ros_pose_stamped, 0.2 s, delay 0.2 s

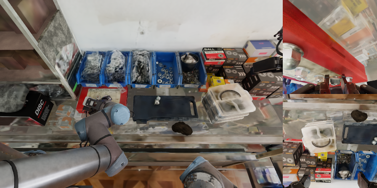R 372 -366 433, 49 -1 -87, -1 100 -2, 87. L 460 263 70, 51 57 -64, -74 67 0, 25. Camera 79 3 765, 54 1 -84, 1 -100 -1
right_pose: {position: {x: 0.3724, y: -0.3657, z: 0.4328}, orientation: {x: -0.009, y: 0.968, z: -0.010, w: 0.252}}
right_gripper: {position: 0.0874}
left_pose: {position: {x: 0.4604, y: 0.2626, z: 0.0703}, orientation: {x: -0.367, y: 0.826, z: 0.175, w: 0.389}}
left_gripper: {position: 0.0254}

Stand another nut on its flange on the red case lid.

right_gripper: {position: 0.0875}
left_pose: {position: {x: 0.4599, y: 0.2646, z: 0.0655}, orientation: {x: -0.368, y: 0.826, z: 0.175, w: 0.389}}
left_gripper: {position: 0.0404}
